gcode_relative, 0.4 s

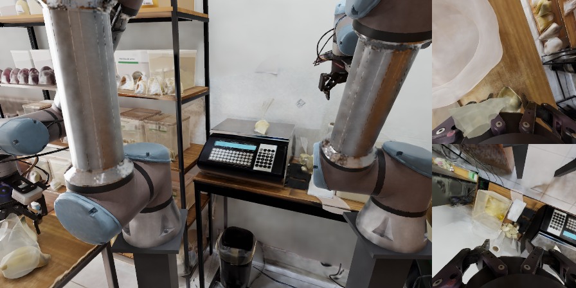R 406 -307 398, 36 -22 -91, 2 97 -23, 88. L -50 623 126, -8 -8 -99, 72 -70 0, 70. Camera -543 124 578, 93 3 -37, 3 -100 0

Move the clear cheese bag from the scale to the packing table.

T1 G91 G1 X0.0 Y0.0 Z0.0 A0.0 B0.0 C0.0 S87.5
T2 G91 G1 X30.7 Y3.2 Z85.5 A-0.1 B0.5 C-6.2 S70.5
